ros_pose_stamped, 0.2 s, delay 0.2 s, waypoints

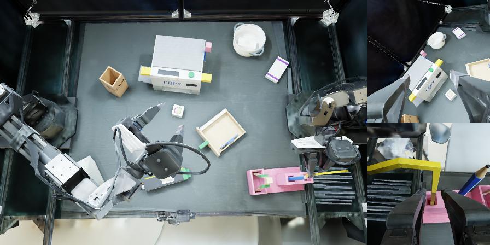R -196 -382 152, -83 -5 -56, -7 100 0, 20. L -88 22 375, 77 -55 -33, -64 -59 -49, 58. Camera -236 -4 906, 25 0 -97, -1 -100 0
right_pose: {position: {x: -0.1959, y: -0.3822, z: 0.1519}, orientation: {x: 0.029, y: -0.882, z: 0.015, w: 0.469}}
right_gripper: {position: 0.0202}
left_pose: {position: {x: -0.0883, y: 0.0224, z: 0.3750}, orientation: {x: 0.682, y: -0.450, z: 0.577, w: 0.021}}
left_gripper: {position: 0.0576}

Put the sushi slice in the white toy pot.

right_pose: {position: {x: -0.1900, y: -0.3835, z: 0.1555}, orientation: {x: 0.036, y: -0.882, z: 0.015, w: 0.470}}
right_gripper: {position: 0.0222}
left_pose: {position: {x: -0.0884, y: 0.0224, z: 0.3747}, orientation: {x: 0.682, y: -0.450, z: 0.576, w: 0.021}}
left_gripper: {position: 0.0586}
